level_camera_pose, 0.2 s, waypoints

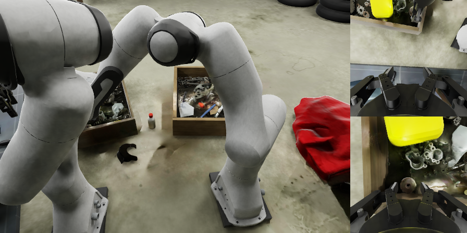R -401 706 644, -5 99 15, 94 -1 34, 54. L -595 521 568, -1 100 0, 47 1 -88, 70. Camera 794, 0 71 71, 100 0 0
R400676411495599515594499534054 L351630392499600500547501412070

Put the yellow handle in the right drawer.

R400674411495599515594499534054
